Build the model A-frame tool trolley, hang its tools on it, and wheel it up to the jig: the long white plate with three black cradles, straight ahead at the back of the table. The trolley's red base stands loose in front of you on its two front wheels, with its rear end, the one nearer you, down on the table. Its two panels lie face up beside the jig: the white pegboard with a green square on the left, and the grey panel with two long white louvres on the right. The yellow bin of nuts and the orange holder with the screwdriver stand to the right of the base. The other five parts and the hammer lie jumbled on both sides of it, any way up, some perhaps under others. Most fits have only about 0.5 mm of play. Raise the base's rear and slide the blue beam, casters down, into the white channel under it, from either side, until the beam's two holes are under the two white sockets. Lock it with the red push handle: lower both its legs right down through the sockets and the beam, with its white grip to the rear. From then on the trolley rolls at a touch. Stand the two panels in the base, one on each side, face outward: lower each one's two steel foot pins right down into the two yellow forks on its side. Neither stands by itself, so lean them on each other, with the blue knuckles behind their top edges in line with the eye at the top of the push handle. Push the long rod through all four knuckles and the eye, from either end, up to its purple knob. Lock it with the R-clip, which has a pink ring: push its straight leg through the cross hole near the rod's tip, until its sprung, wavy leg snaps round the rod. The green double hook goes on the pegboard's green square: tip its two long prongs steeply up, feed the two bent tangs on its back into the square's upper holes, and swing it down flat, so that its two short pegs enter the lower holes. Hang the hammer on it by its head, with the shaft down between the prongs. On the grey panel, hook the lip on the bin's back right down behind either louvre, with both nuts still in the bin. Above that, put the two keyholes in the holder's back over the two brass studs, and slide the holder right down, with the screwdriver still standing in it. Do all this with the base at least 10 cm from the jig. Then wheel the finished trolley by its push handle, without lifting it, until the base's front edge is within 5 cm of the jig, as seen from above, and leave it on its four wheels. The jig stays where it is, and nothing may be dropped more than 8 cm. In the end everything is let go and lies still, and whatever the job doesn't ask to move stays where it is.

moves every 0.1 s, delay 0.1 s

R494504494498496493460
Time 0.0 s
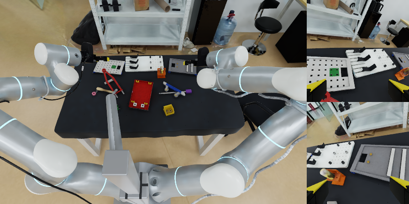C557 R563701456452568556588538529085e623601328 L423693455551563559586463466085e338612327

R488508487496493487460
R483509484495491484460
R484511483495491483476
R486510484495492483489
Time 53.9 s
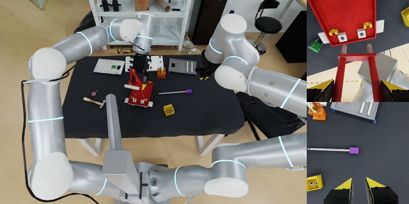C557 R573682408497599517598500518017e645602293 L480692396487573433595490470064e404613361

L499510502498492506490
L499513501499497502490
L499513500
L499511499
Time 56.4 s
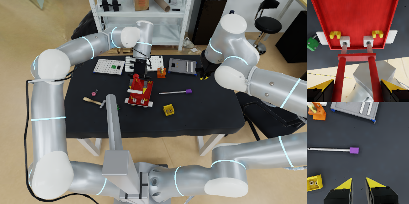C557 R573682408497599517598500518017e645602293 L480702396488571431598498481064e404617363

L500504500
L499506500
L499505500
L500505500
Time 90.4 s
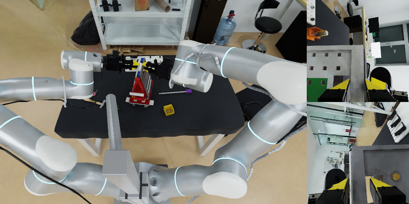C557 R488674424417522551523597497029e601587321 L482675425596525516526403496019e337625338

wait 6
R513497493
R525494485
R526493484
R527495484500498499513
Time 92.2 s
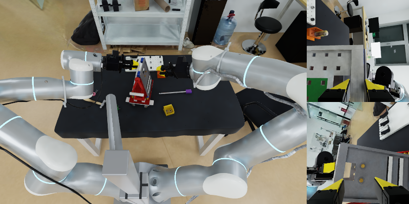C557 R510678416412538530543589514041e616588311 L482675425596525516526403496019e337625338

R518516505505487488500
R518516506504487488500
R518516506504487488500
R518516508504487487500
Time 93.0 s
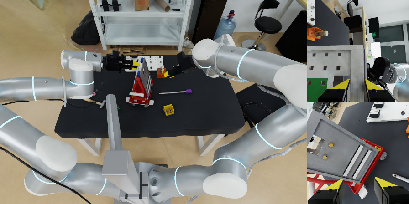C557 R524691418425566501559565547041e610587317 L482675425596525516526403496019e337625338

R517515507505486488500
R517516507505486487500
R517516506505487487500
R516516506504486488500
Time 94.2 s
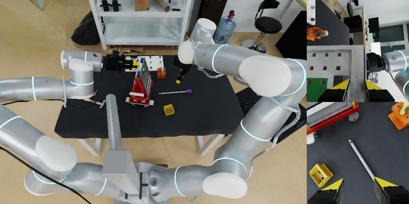C557 R545709425478597487538521590041e590586327 L482675425596525516526403496019e337625338

R516518501504485487500
R516518501503485487500
R517518500503486487500
R517519500504486487500
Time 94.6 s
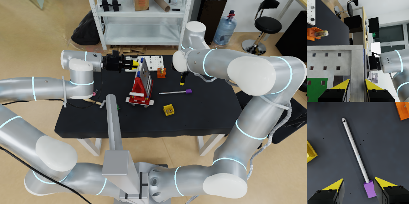C557 R552715427498600491520509597041e582586328 L482675425596525516526403496019e337625338

R516518499503487488500
R515516497502489490500
R513513498502492492500
R508509497501496495500
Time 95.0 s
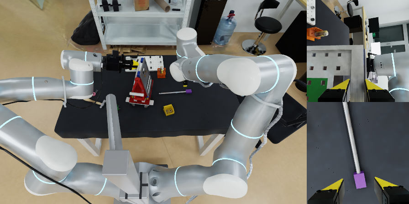C557 R558720429515599498504502600041e575586329 L482675425596525516526403496019e337625338

R506507497500496496500
R506506500501495495500
R506506499501496495500
R506507498500496496500
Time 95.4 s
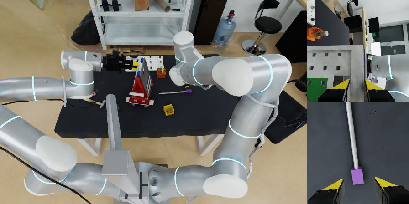C557 R560722429521598501497500600041e571586329 L482675425596525516526403496019e337625338

R506506499501496497500
R506506499501496496500
R506506497500497496500
R503504498
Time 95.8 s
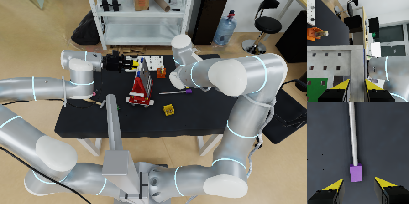C557 R562724429526596504492498600041e568587329 L482675425596525516526403496019e337625338

R502502499
hold
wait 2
R505515499
R510529499
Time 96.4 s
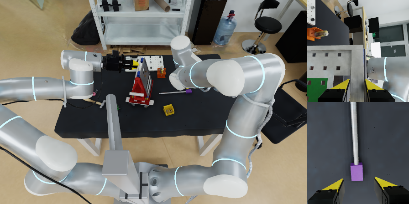C557 R562725429527596505490498600041e567587329 L482675425596525516526403496019e337625338

R513528495
R512524495
R507521500500500500500
R507521499
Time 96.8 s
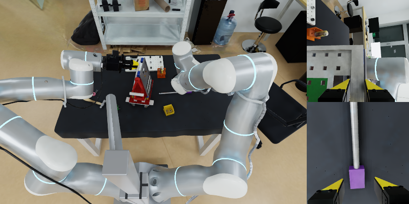C557 R565734429527596505490498599041e565590334 L482675425596525516526403496019e337625338

R508520497
R506514498
R505511499
R503506499
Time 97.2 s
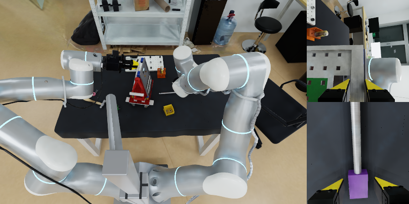C557 R567740429527596504490498599041e564593338 L482675425596525516526403496019e337625338

R502503499
R500501500500500500460
R500501500500500500460
R500501499500500500474
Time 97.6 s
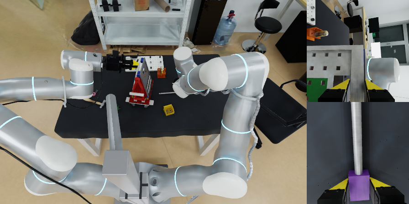C557 R568741429527596504490498599026e564593338 L482675425596525516526403496019e337625338

R500501499500500500476
R500501499500500500476
R500500499500500500476
R500486499
R501471499
R498460503
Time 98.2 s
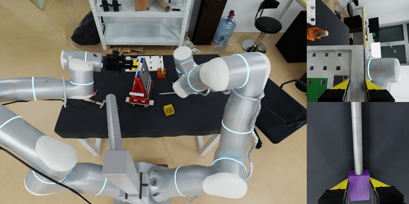C557 R569739428528596503490499599026e565592337 L482675425596525516526403496019e337625338

R497457504
R497472504
R497488504
R500498501
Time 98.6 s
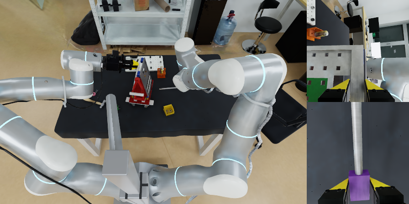C557 R568727429527596505490498599026e569587330 L482675425596525516526403496019e337625338

hold
hold
R503487486498508502490
R505475471496516504490
R503465469497518505490
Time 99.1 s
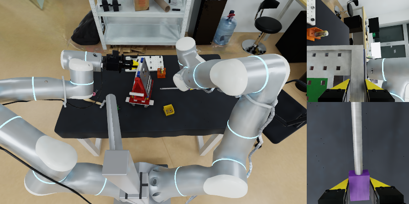C557 R570725424526596499499501600026e571585327 L482675425596525516526403496019e337625338

R502464469498517505490
R503465468498517505490
R503467467497518505490
R501467467497518506490
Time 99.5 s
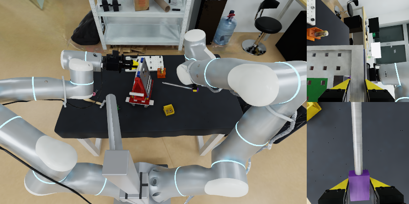C557 R571712410519597488525507597026e579579314 L482675425596525516526403496019e337625338

R500467467497518506490
R496469467497518505490
R493470467497518505490
R488472466497517505490
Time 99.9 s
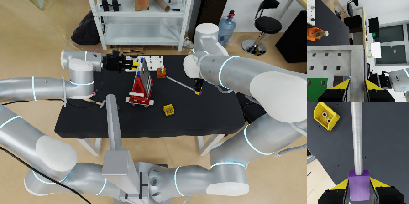C557 R570700395508597479550515585026e587575301 L482675425596525516526403496019e337625338

R484473467497517506490
R480477470497515505490
R479481474498513504490
R481485477498511503490
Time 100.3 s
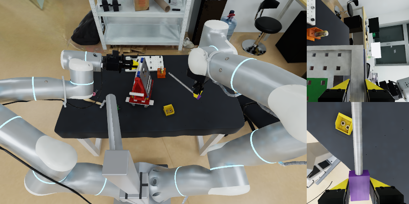C557 R563691382495596473568523570026e591574289 L482675425596525516526403496019e337625338

R478487478498511503490
R474488479498511503490
R473489478498510502490
R483493486499506501490
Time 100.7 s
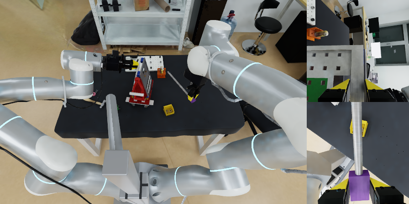C557 R553686373486595471578529556026e589573281 L482675425596525516526403496019e337625338

R481495487499505501490
R473495484498508502490
R469494482498508501490
R479496488499504500490
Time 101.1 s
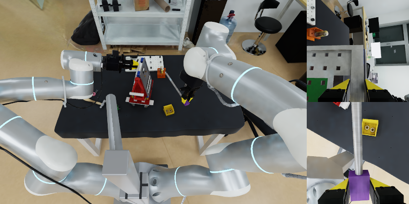C557 R544684367480593471583532546026e587572276 L482675425596525516526403496019e337625338

R478497488500504501490
R471497485499507502490
R467496483499506501490
R478497489500503500490
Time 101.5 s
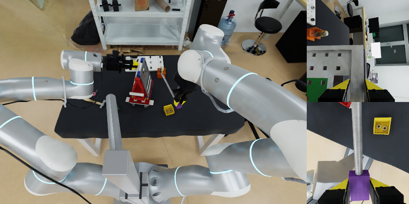C557 R533682362475592471586535537026e584572272 L482675425596525516526403496019e337625338

R478498489500504501490
R471497486498507502490
R467497483498507501490
R477497489500504500490
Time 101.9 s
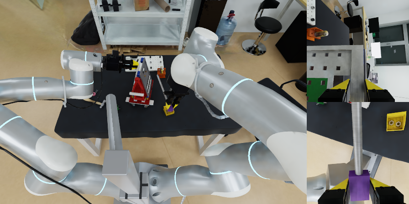C557 R522681357470591471588538528026e581572268 L482675425596525516526403496019e337625338

R478497489500504500490
R471497486499506501490
R467497484499506501490
R477498489500504501490
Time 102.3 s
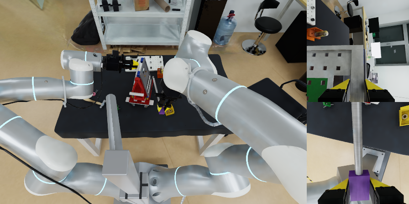C557 R511680352466590472590540519026e578573264 L482675425596525516526403496019e337625338

R478498489500504501490
R472498486499507501490
R467497483499507501490
R477498488500503501490
